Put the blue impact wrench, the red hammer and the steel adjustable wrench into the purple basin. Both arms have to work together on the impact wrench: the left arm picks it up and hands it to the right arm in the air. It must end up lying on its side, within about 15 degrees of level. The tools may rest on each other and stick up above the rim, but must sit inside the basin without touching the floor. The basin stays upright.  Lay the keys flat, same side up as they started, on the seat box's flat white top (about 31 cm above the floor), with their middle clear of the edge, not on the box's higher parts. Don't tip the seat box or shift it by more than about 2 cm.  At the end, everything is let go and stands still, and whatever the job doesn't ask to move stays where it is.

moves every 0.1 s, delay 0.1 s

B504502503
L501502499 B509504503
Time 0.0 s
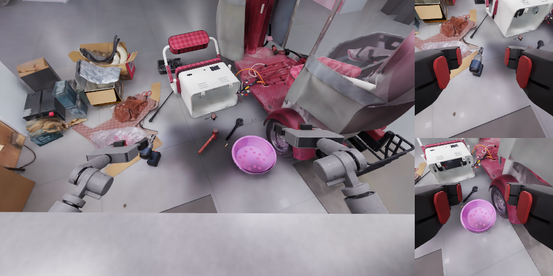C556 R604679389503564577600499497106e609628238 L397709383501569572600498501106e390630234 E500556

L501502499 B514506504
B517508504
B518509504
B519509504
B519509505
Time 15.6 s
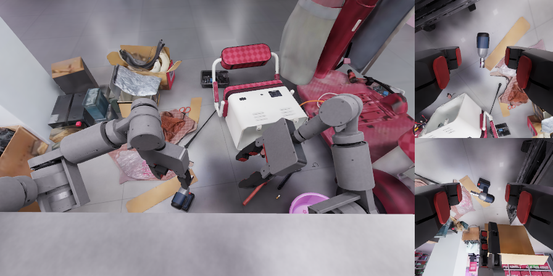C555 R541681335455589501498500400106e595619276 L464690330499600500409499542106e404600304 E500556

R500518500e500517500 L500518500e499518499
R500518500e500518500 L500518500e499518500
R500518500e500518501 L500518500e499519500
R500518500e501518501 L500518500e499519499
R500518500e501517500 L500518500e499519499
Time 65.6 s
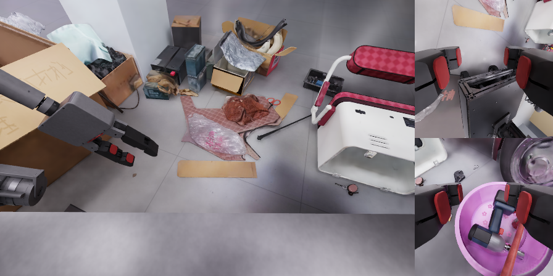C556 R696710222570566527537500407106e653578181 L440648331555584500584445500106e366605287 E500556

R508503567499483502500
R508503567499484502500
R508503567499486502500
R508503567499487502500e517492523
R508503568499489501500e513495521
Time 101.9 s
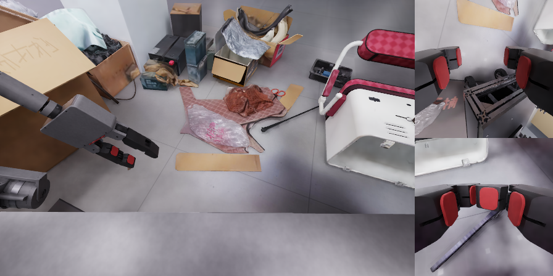C555 R749713277546567559579500438001e655591187 L443648332555584500584445500106e371604287 E500556

hold
hold
hold
hold
hold
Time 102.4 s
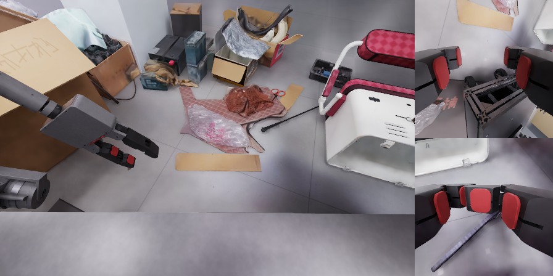C555 R749713277545567559579500439001e655591187 L443648332555584500584445500106e371604287 E500556

hold
hold
hold
hold
hold
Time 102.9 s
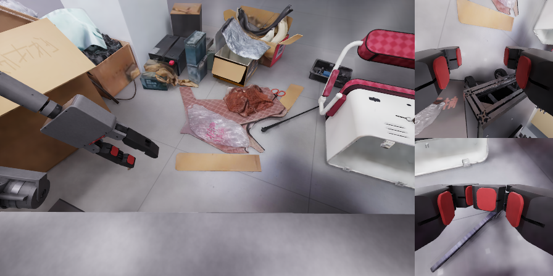C555 R749713277546567559579500438000e655591187 L443648332555584500584445500106e371604287 E500556

hold
hold
hold
hold
hold
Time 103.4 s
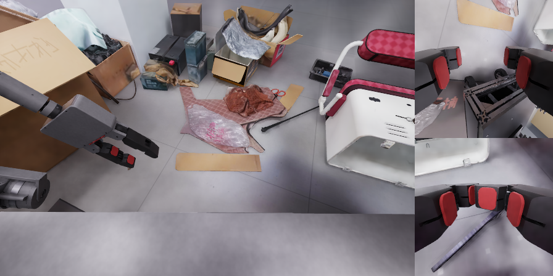C555 R749713277545567559579500439001e655591187 L443648332555584500584445500106e371604287 E500556

hold
hold
hold
hold
hold
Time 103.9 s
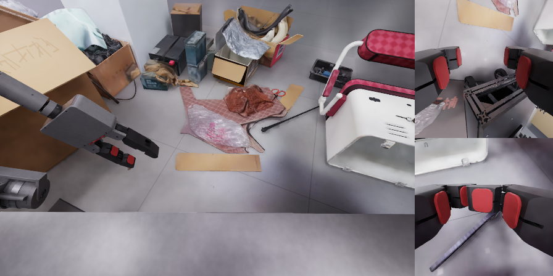C555 R749713277546567558579500438000e655591187 L443648332555584500584445500106e371604287 E500556

hold
hold
hold
hold
hold
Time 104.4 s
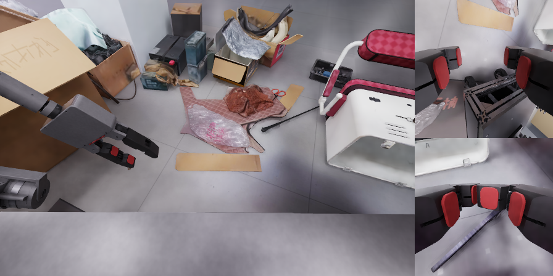C555 R749713277546567559579500438001e655591187 L443648332555584500584445500106e371604287 E500556

hold
hold
hold
hold
hold
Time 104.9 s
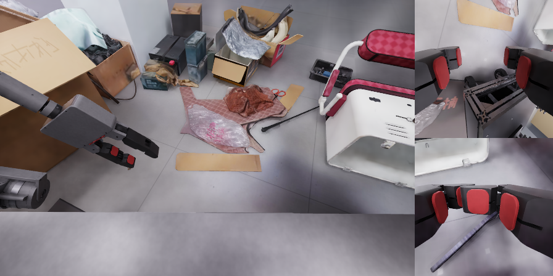C555 R749713277545567559579500439001e655591187 L443648332555584500584445500106e371604287 E500556

hold
hold
hold
hold
hold
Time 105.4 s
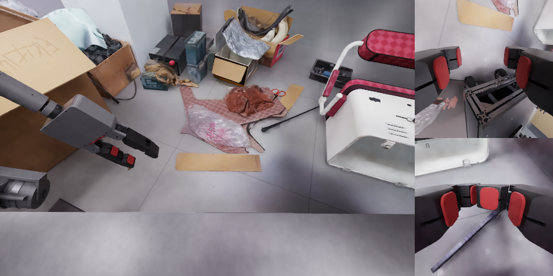C555 R749713277546567559579500439001e655591187 L443648332555584500584445500106e371604287 E500556

hold
hold
hold
hold
hold
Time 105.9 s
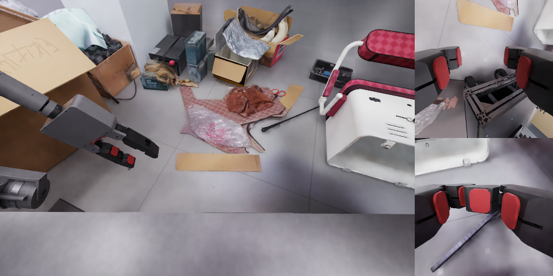C555 R749713277545567559579500439001e655591187 L443648332555584500584445500106e371604287 E500556

hold
hold
hold
hold
hold
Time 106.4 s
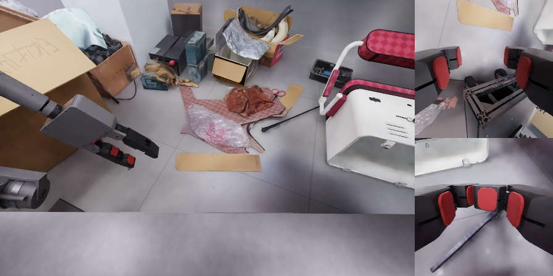C555 R749713277546567559579500438000e655591187 L443648332555584500584445500106e371604287 E500556

hold
hold
hold
hold
hold
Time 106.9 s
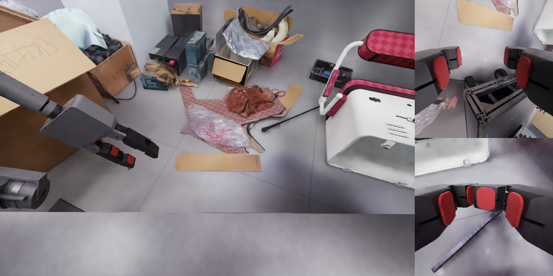C555 R749713277545567559579500439001e655591187 L443648332555584500584445500106e371604287 E500556

hold
hold
hold
hold
hold
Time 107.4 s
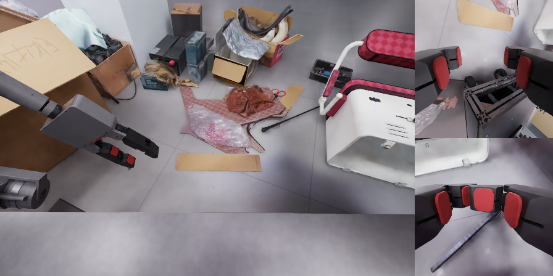C555 R749713277546567559579500439000e655591187 L443648332555584500584445500106e371604287 E500556

hold
hold
hold
hold
hold
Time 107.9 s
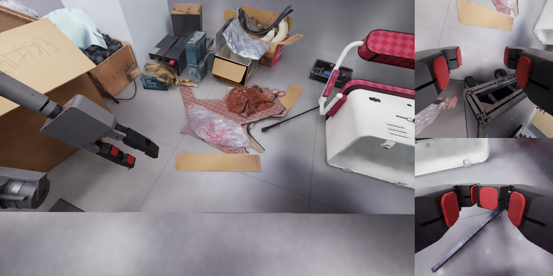C555 R749713277545567559579500439001e655591187 L443648332555584500584445500106e371604287 E500556

hold
hold
hold
hold
hold
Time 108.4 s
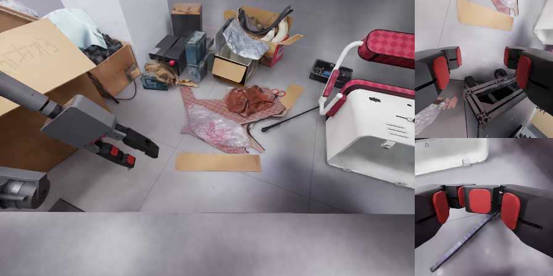C555 R749713277545567559579500439001e655591187 L443648332555584500584445500106e371604287 E500556

hold
hold
hold
hold
hold
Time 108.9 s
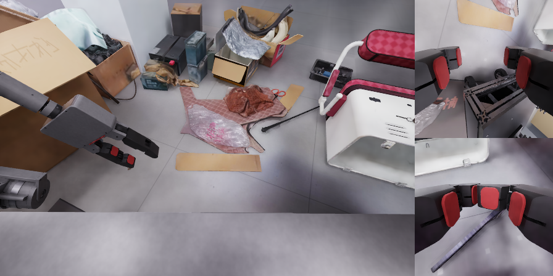C555 R749713277546567558579500438001e655591187 L443648332555584500584445500106e371604287 E500556

hold
hold
R499494499500500500518
R498488498500500500519
R495487495498508502540
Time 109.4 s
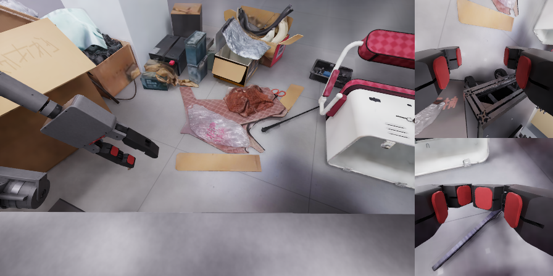C555 R749712277545567559579500439013e653591186 L443648332555584500584445500106e371604287 E500556

R492488493496515504539
R487492491495518505540
R488495489494519505536
R487499489495520506533e474535515
R487501489495521506518e486529521
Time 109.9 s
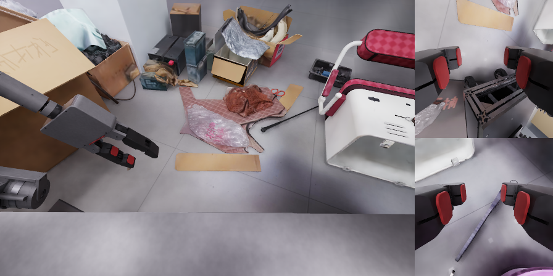C555 R743707273554575539559500419096e638603183 L443648332555584500584445500106e371604287 E500556

R487502491496520506500
R487504492497520507500
R487507492497520507500
R487508492497520507500
R487514492498518506500
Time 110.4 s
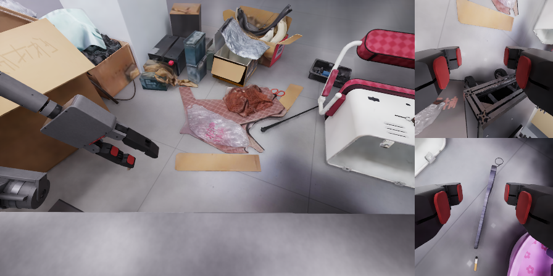C555 R736709269554583514525500403106e635616197 L443648332555584500584445500106e371604287 E500556

R486521492499517506500
R490522494500510504500
R495520498
R498512500
R500504500
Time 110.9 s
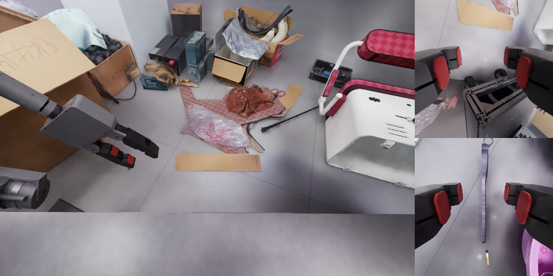C555 R732719266549587503506500400106e635622207 L443648332555584500584445500106e371604287 E500556

hold
hold
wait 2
R505507501500500500495
R510515501500500499495
R515521502500499499477
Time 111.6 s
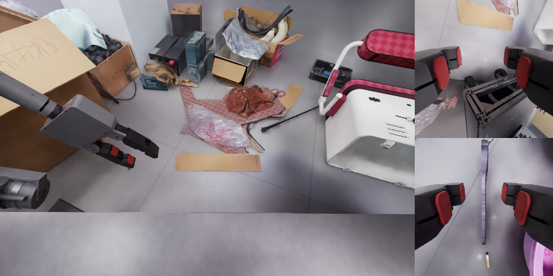C555 R733722266550587503506500400097e635622209 L443648332555584500584445500106e371604287 E500556

R517525503500499500480
R515521503500500500496
R511516502500500500487
R506508502500500500460
R502502501500500500460
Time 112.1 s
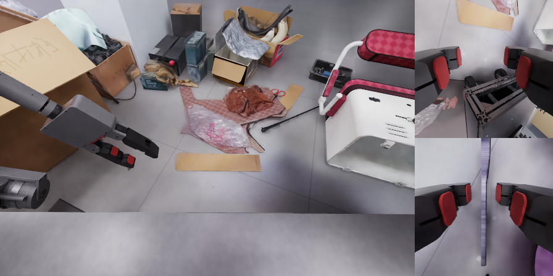C555 R739732266550587503507499400043e637622213 L443648332555584500584445500106e371604287 E500556

R500500500500500500491
hold
hold
hold
hold
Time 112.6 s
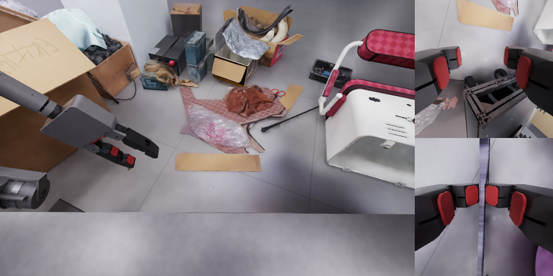C555 R739733266549587502506499400003e638622214 L443648332555584500584445500106e371604287 E500556

hold
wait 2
R500495500
R500492500
R500489500
R500488500
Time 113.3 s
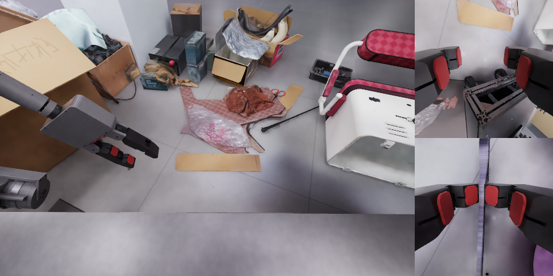C555 R739731266549587503507499400003e638622213 L443648332555584500584445500106e371604287 E500556

R500482500
R500477499
R500478499
R500480500
R500489500
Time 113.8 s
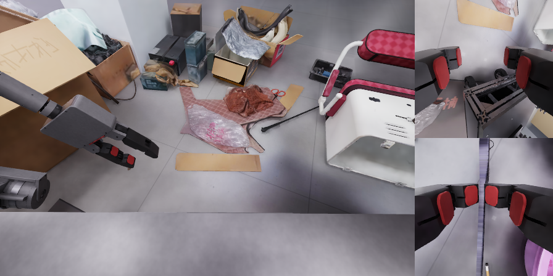C555 R739721266549587503507499400003e639621211 L443648332555584500584445500106e371604287 E500556

R500497500
hold
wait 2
R500491499
R499481498
R497469493500502499498
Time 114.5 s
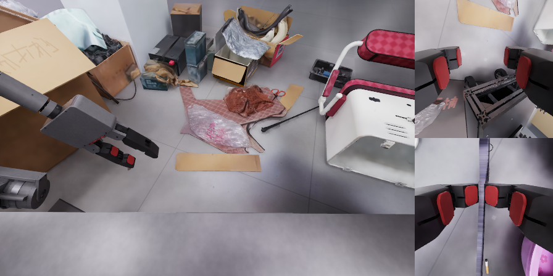C555 R739718266549587502507499400003e640620210 L443648332555584500584445500106e371604287 E500556

R494461488500504499498
R488464478500506499498
R484471469500508499498
R481480462500508499498
R478486460500508498498
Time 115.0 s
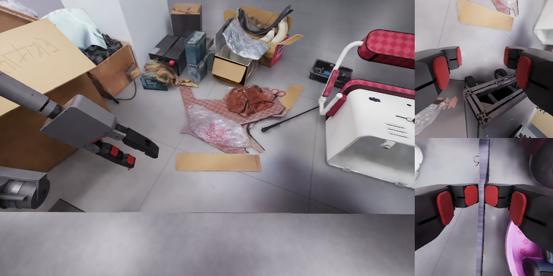C555 R734700256551586498497500400003e637618203 L443648332555584500584445500106e371604287 E500556

R477492458500507498498
R477496458500506499498
R477498457500505500498
R477499457500505500498
R478500457499504499498
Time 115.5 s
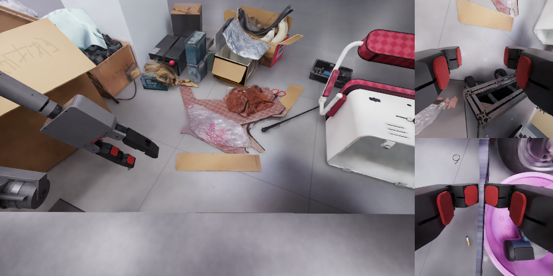C555 R722696235552585493486500401003e622616189 L443648332555584500584445500106e371604287 E500556

R478501458499503499498
R477501458500503499498
R477502457
R478502458500502500498
R477503458
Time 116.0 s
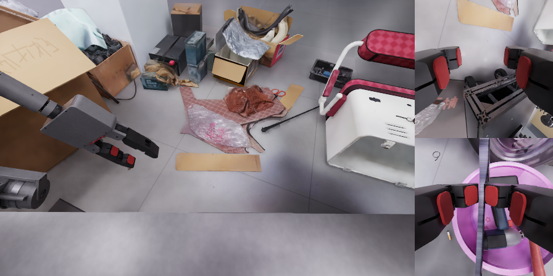C555 R710697213553584490481500402002e603608176 L443648332555584500584445500106e371604287 E500556

R482502468e475469478
R487501476e487470480
R494501488
R499500496
hold
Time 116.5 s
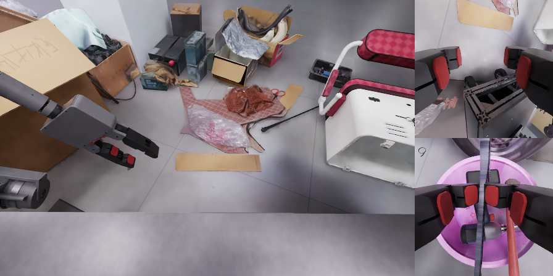C555 R703698201553584489480499402002e592597168 L443648332555584500584445500106e371604287 E500556

hold
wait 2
R495500508
R491500516
R487502526
R485503531e512508505
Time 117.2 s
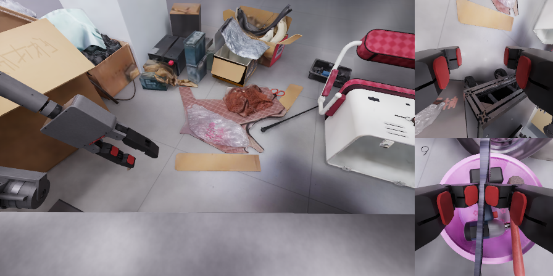C555 R701698206553584489480499402002e594598169 L443648332555584500584445500106e370604287 E500556

R487504525501496505498e536483486
R491504519502492510498
R495503511502490512498
R495504509502489513498
R496504506502490514498
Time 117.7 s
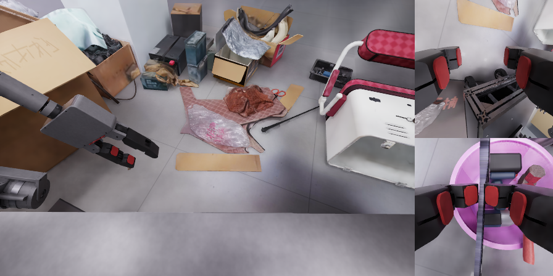C555 R696700216541591497491501400002e612587163 L443648332555584500584445500106e371604287 E500556

R497504506502490514498
R498505506501490513498
R499504505500490513498
R498505505500489514498e548470512
R499505505500490514498e546476517
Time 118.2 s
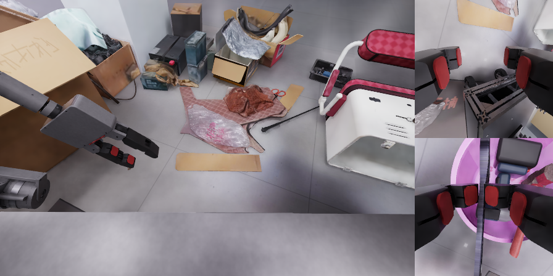C555 R694703218517598504510502400002e634572163 L443648332555584500584445500106e371604287 E500556

R499506506499490513498
R499507506499490513498
R499514505499493510498
R498520506500496506498
R499520504500498502498
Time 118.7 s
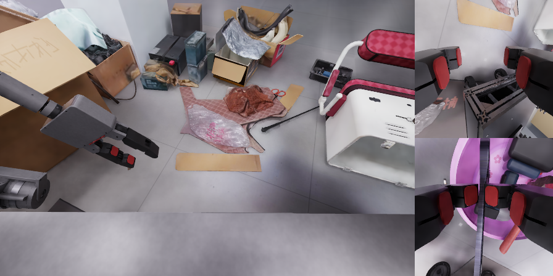C555 R695708220496600503525504403002e653568173 L443648332555584500584445500106e371604287 E500556

R498518502
R500510500
R500503500
hold
hold
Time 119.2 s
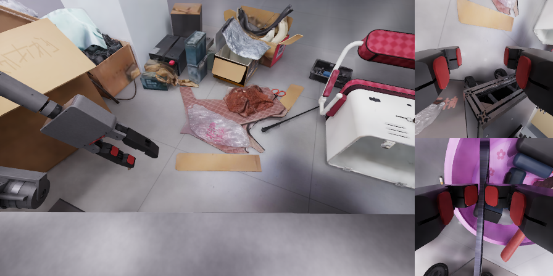C555 R694714220495600503526504403002e654572176 L443648332555584500584445500106e371604287 E500556

R499502500
R500503500
R500503500
R500503500
R500503500
R500503500
R500503500
